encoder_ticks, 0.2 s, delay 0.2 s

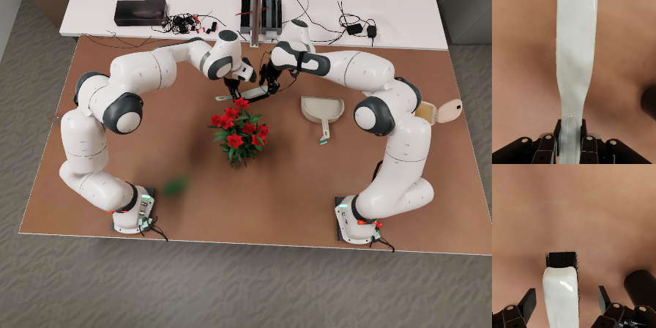R joints 17 38 19 -86 13 120 95, 543 -71 163, -24 29 -93, -91 -39 11, 75. L joints -32 31 -13 -93 3 120 21, 490 70 165, -9 -3 -100, -90 -43 10, 22. Camera -184 -8 1227, 31 1 -95, 5 -100 1
2246,2481,2268,1071,2197,3411,3124,75,1688,2401,1897,989,2080,3413,2286,22

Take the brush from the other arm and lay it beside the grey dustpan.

2257,2505,2267,1086,2193,3426,3126,75,1688,2401,1897,989,2080,3413,2286,0
